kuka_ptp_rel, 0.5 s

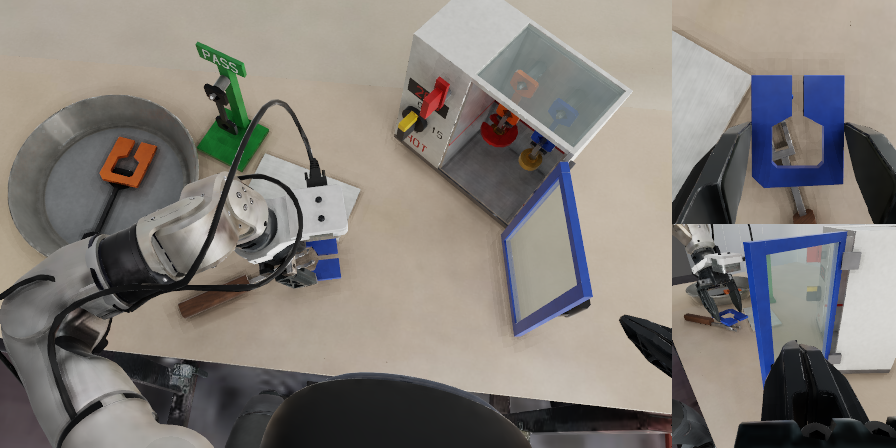R joints 27 -92 13 1 95 -47 65, 218 -216 159, 51 86 -10, 86 -51 -1, 0. L joints -56 60 -42 -26 -35 72 -47, 257 101 52, 11 -43 -90, -95 -31 3, 53. Camera 72 32 681, 34 7 -94, 19 -98 0

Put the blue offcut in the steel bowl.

L: PTP_REL {A1 19.85, A2 15.59, A3 23.17, A4 11.06, A5 -6.65, A6 -1.95, A7 2.89}
L: GRIP(12.3)
